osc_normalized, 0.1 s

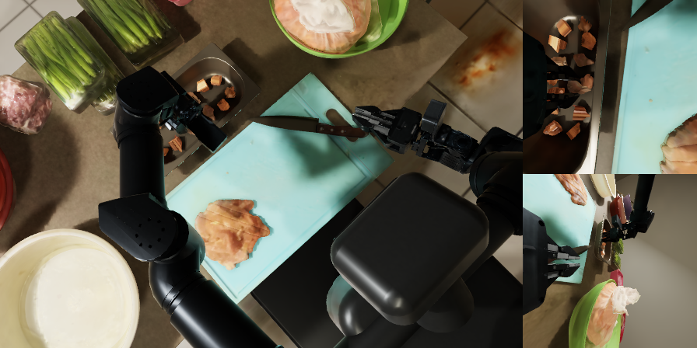R 253 -234 132, 90 32 -28, 32 -95 -6, 9. L 539 48 24, 4 0 -100, -7 100 0, 26. Camera 206 108 1012, 11 -11 -99, -68 -73 0

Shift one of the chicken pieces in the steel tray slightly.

[0.000, 0.000, 0.000, 0.000, 0.000, 0.000, 0.82, 0.000, -0.004, 0.001, 0.000, 0.000, 0.000, 0.60]
